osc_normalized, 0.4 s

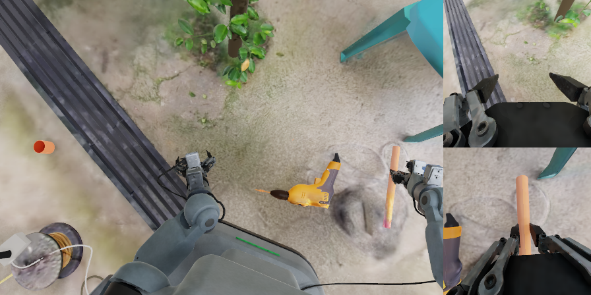R 464 -419 75, 30 7 -95, 18 -98 -1, 22. L 265 325 246, 46 46 -76, 54 -83 -17, 101. Camera 281 95 1189, 4 14 -99, 34 -93 -12

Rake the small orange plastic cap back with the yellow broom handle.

[0.150, 0.201, 0.111, -0.022, 0.014, -0.157, 1.00, -0.008, -0.133, -0.039, -0.074, 0.015, -0.203, -0.31]
